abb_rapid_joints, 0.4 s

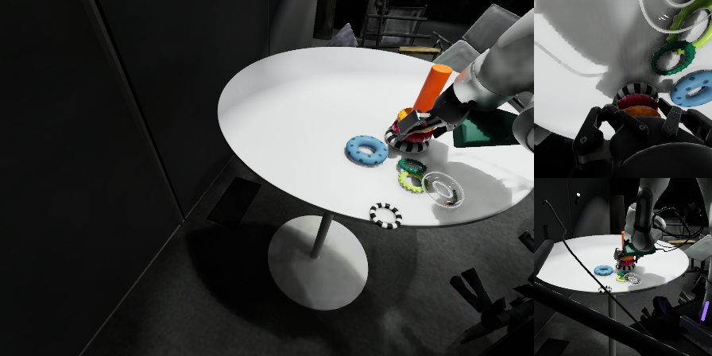R joints 24 29 -26 -140 -21 190 43, 571 -14 33, 40 -13 -91, 30 95 0, 88. Camera 265 536 423, 62 -29 -73, -42 -91 1
MoveAbsJ [23.6,28.8,-26.0,-139.7,-20.7,190.4,43.3], vmax, fine, tool0;
g_MoveTo 88.0;

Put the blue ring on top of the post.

MoveAbsJ [37.1,18.9,-36.9,-148.4,-18.7,187.7,42.3], vmax, fine, tool0;
